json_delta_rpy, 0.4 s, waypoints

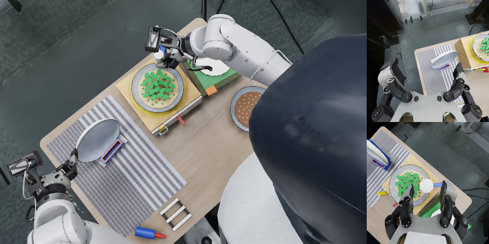R 533 -73 212, 53 46 -71, 65 -76 -1, 67. L 457 361 299, 78 -18 -60, -24 -97 -2, 121. Camera 176 135 1134, 15 -13 -98, -65 -76 0

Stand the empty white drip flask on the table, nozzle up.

{"right": {"position": {"x": 0.0, "y": 2.3, "z": -0.1}, "rotation": {"roll": 0.2, "pitch": 0.0, "yaw": 0.3}, "grip": 0.00}}
